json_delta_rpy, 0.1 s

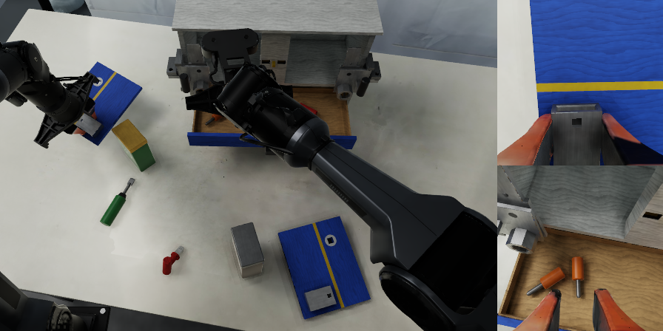R 407 72 198, 61 18 -77, 28 -96 0, 26. L 397 394 67, 26 0 -96, 88 -41 24, 32. Camera 6 -3 704, 47 6 -88, 14 -99 1

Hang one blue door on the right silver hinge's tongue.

{"right": {"grip": 0.27}, "left": {"position": {"x": -0.4, "y": 0.1, "z": -0.3}, "rotation": {"roll": 0.2, "pitch": 0.1, "yaw": 0.2}, "grip": 0.18}}
